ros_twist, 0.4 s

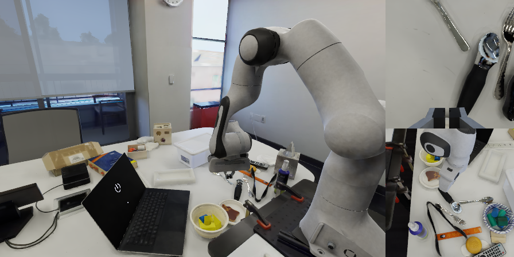R 447 -92 101, -10 -2 -99, -57 -82 8, 4. Camera -84 572 651, 74 -58 -34, -61 -79 3

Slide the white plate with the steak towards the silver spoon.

twist: {linear: {x: -0.086, y: 0.052, z: 0.000}, angular: {x: -0.04, y: 0.05, z: -0.47}}
gripper: {position: 0.006}
